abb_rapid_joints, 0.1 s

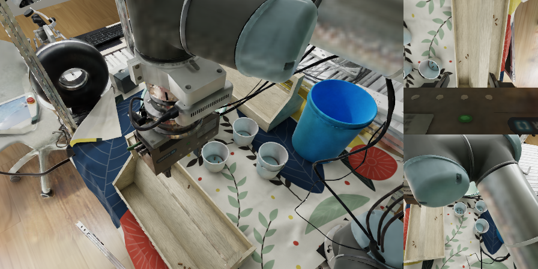R joints 20 -97 90 -84 -89 -160, 366 253 255, 0 0 -100, -1 100 0, 70. Camera 130 399 705, 47 -40 -79, -63 -77 1
MoveAbsJ [20.3,-96.9,90.0,-83.5,-89.1,-159.7], vmax, fine, tool0;
g_MoveTo 69.6;

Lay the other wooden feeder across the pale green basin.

MoveAbsJ [19.4,-96.4,89.6,-83.5,-89.1,-160.5], vmax, fine, tool0;
g_MoveTo 69.8;
